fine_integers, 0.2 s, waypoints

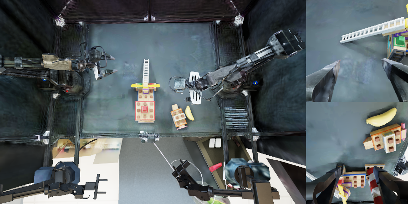R -107 -178 182, -2 31 -95, -100 3 3, 59. L 56 190 173, 19 -86 -47, -97 -22 1, 60. Camera -310 -5 1035, 19 -1 -98, -1 -100 1
-10688,-17754,18171,-20309,21022,3541,5904,5646,19028,17321,17635,-14017,10508,6021

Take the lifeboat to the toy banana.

-8872,-18282,18612,-19661,21619,3230,6048,5664,19040,17316,17638,-14032,10520,5980
